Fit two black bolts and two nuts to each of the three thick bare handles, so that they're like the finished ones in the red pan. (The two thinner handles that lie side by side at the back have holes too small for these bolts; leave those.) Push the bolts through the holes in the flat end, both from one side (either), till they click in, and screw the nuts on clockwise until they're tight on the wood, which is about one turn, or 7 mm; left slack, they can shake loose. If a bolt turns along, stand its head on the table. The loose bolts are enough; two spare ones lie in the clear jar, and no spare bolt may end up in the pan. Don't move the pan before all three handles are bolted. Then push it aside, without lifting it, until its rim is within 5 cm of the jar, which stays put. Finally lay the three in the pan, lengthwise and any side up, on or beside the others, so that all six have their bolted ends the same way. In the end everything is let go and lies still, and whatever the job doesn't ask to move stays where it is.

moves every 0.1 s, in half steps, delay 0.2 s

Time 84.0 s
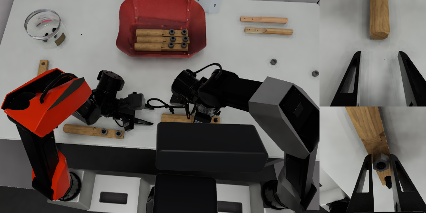C570 R536694312500600502555499584019 L498696315586550495494500400044

R499504502497618500490
R499504502499618502490
R499504502499566502490
R499504502497514500490
hold
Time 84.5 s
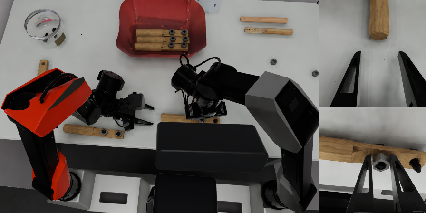C570 R536695312500600501600500504019 L498696315586550495494500400044

hold
hold
hold
hold
hold
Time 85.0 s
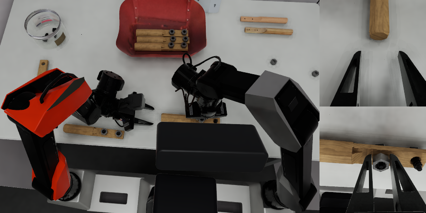C570 R536695312500600500600500504019 L498696315586550495494500400044

hold
R500502500500546500508 L530504498500504500500
R500502500500590500500 L559508495500508500500
R500502503500600500500 L566512490500508500495
R502502501500600500500 L556514490497504500495
R503502500500602500500 L537514491496502502494
R506502499501602498500 L528510494499502502494
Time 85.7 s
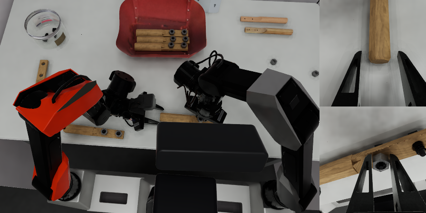C570 R536695312499600501577501437019 L508697315587550493492500400040

R506502499501602498500 L514508495499502502494
R507502498498602499500 L508506496
R507502498498602499500 L502504497
R507502498500600500500 L502504497
R507502498501556498517 L502504497
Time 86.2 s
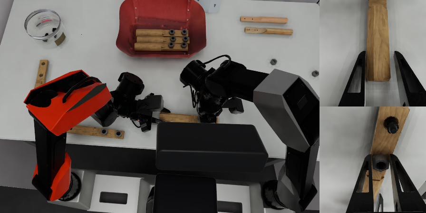C570 R536695312499600500489500401019 L511697314586550493491500400033

R507500498501512498517 L502504497
R507498498500500497510 L501504498
R504496498
R504494498
R503492500
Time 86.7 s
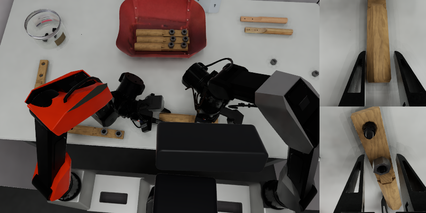C570 R536696312499600500466500406035 L511698314586550492491500400033

R503490500502448501500
R502488501502398501500
R500492503502390501500
R498500503500394500500
R497502500500394497500
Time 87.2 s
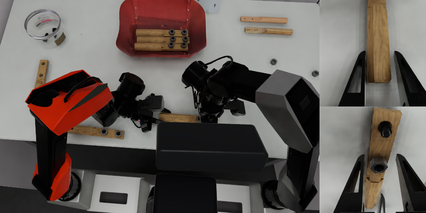C570 R537694312499600501525501403035 L511698314586550492491500400033

R497502500501392498500
R497502498500392500500
R497500498498392499500
R497500498498392499495
R497502498500392500495
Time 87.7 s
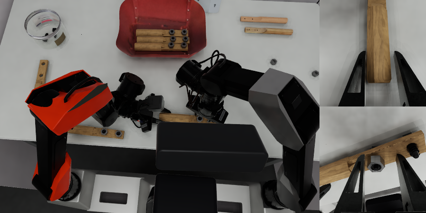C570 R537695313499600500596501471035 L511698314586550492491500400033

R498502499500440500495
R498500496500488500500
hold
hold
hold
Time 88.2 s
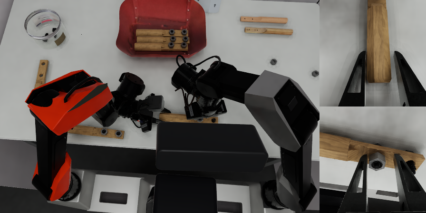C570 R536695312499600500599501517029 L511698314586550492491500400033

R497498498501510498500
R492496497501520498500
R493498499500512500495
R494500501500502500495
R497500500500500500494
R498500499500500500494
R498500499500502500494
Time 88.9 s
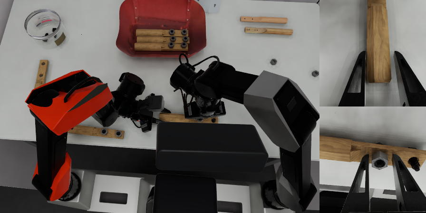C570 R535695312500600501600500509023 L511698314586550492491500400033

R498500499500502500495
hold
hold
hold
R500500500500546500500
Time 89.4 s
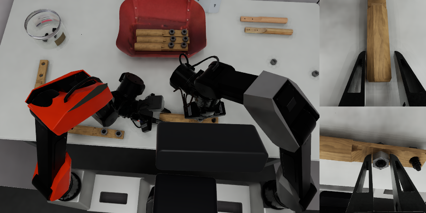C570 R535694312500600501600500508019 L511698314586550492491500400033

R500500500499590502500
R502500501499602502500
R503500502500604500500
R503502502500604500500
R503502502500604500500
R503502502500604500500
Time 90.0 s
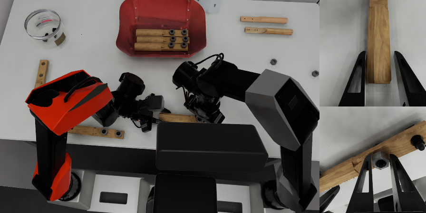C570 R535695312500600501566500425019 L511698314586550492491500400033

R503500502502604501500
R504500501502604501500
R504500501502604501500
R504500501502558501507
R503500502502512501500
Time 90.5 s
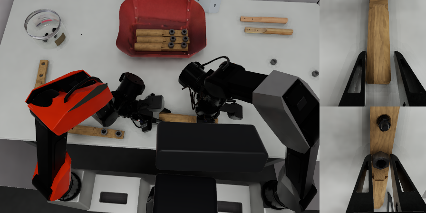C570 R535695312500600500472500404020 L511698315586550493491500400033

hold
hold
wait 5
R502500501500502500514
R502500501500500500511
R500500497500498500506
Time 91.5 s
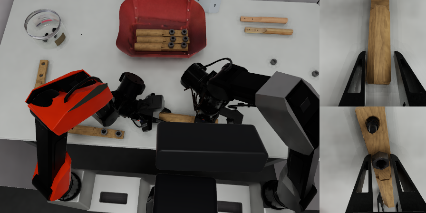C570 R535695312500600501467501406025 L512698315586550492491500400033

hold
hold
hold
R507476501500494500500
R514450501500488500500
R556446513500466503500
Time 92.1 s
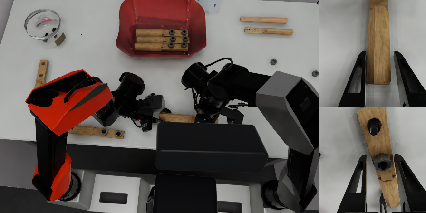C570 R536695311501600500469500405030 L512698315586550492491500400033

R597458522502446504500
R624476523502446501500
R628488518500446500500
R628492518500446500500
R627494520500446500500
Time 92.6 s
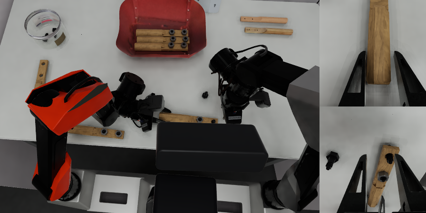C570 R558687316500600500518500402030 L512698315586550492491500400033

R627494520502446501500
R627496520502446501500
R628498518500446500500
R628498518501448498500
R627498520501448498500
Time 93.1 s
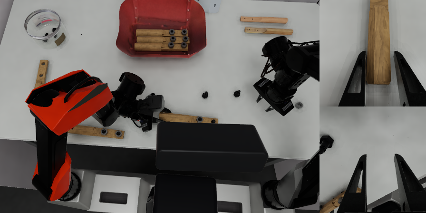C570 R589686321499600500570501428030 L512698315586550492491500400033

R627500520500446500500
R608510518498454499500
R590518514498466499500
R551526509499478502500
R524530506500492500500
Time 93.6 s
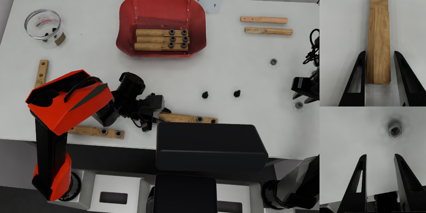C570 R617687325500600501595500470030 L512698315586550492491500400033

R507520501
R500508497
hold
hold
hold
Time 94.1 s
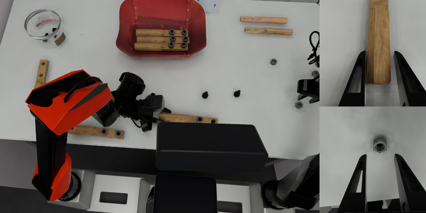C570 R620691326500600501596500473030 L512698315586550492491500400033

R501520498500498500500
R501542496500496500500
R501544493
R499538494
R500526497
R500520497
R500510497
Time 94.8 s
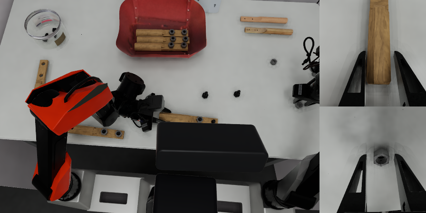C570 R620699325500600501597500475030 L512698315586550492491500400033

R501504498
R500502500500500500470
R500500500500500500470
R500500500499500502483
R500500500499500502483
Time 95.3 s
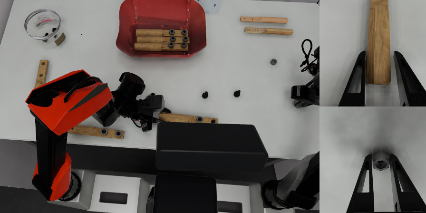C570 R620700325500600501597500475019 L512698315586550492491500400033

R500502500498500499482
R500482500500498500490
R498464499500494500490
R478446498501452498490
R458436498503410500490
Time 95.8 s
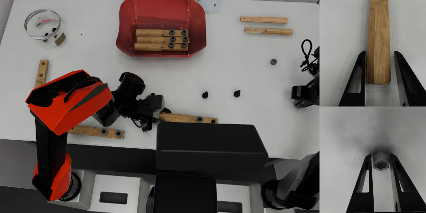C570 R620698324500600499597500477019 L512698315586550492491500400033

R434446494504398501490
R423462491506398499490
R415476482503396500490
R415484479502396501490
R415486482502396501490
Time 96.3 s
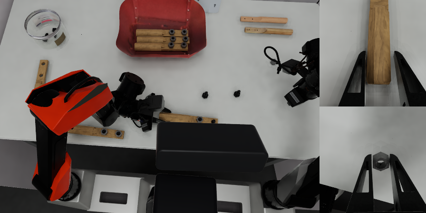C570 R605688322500600499579501561019 L512698315586550492491500400033

R415486482504396501490
R415486482504396501490
R415486482502396501490
R415488482502396501490
R415490482502396501490
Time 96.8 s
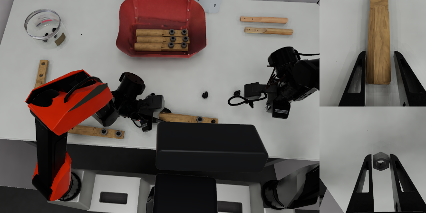C570 R585686318501600500495500600019 L512698315586550492491500400033

R415490479502396501490
R415488479502396501490
R415488482500396503490
R414490484499396502490
R414498484500398500490
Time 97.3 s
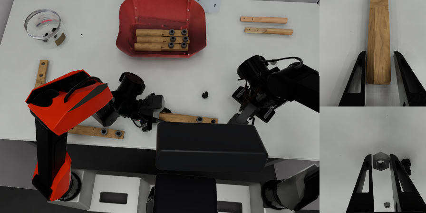C570 R565684313500600501415500552019 L512698315586550492491500400033

R414504484500396500490
R434516487500416500490
R453526492497438500490
R476528494497460500490
R491524498498476499490
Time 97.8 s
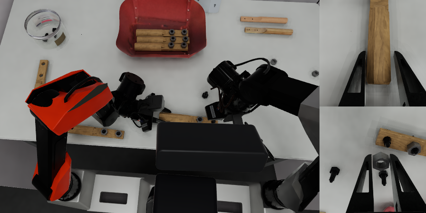C570 R548686310500600501404500473019 L512698315586550492491500400033

R497518498500488500490
R498512499
R498506499
hold
hold
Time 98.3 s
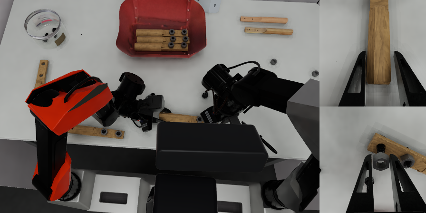C570 R547690310500600501407500463019 L512698315586550492491500400033

hold
R496506499
R494512501
R497516498
R500518497
R500518497
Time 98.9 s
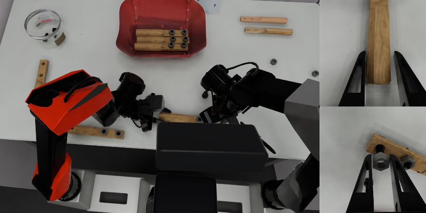C570 R546691311500600502407500463019 L512698315586550492491500400033

R498516499
R498510499498552499490
R500506500498602499490
R500506497500614500490
R498506496500614500490
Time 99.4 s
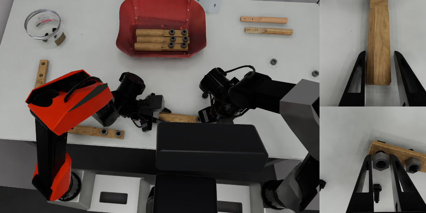C570 R546694311500600501400500501019 L512698315586550492491500400033

R497506498500614500490
R497506498498614499490
R498506499498612499490
R498506499498614499490
R498506499498614499490
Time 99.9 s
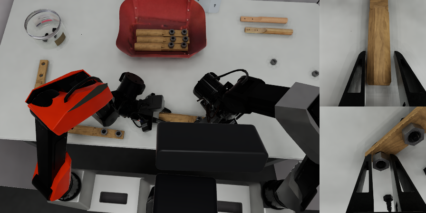C570 R546694310499600501457499590019 L512698315586550492491500400033

R498506499498614499490
R497506500498564499490
R497506500498512499490
R497504500
R498504499
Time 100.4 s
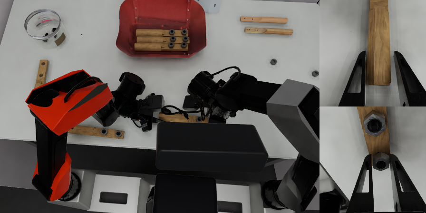C570 R546694310499600501527499596019 L512698315586550492491500400033

R498504499
R497504500
R500504500
R500504500
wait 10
R500504500498500499507 L490500500
L480500502
R500504500500546500500 L483500502
R500504500500594500500 L492498504
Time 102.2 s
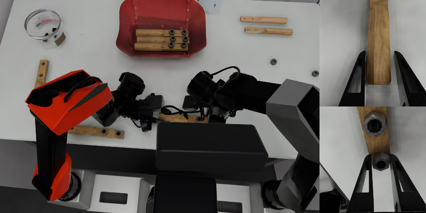C570 R546694310500600501527499596019 L510698315586550492491500400033

R500504500497606500500 L497496500
R500506500497604500500
R502506501497604500500
R500506500497606500500
R502506501497606500500
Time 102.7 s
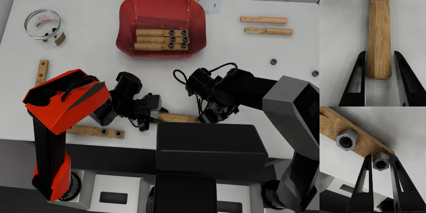C570 R545694310499600502594501534019 L509698315586550492491500400033

R504506501496606499500
R507506501497606498500
R508506499497606498500
R510506497497606498500
R511506496496606499500
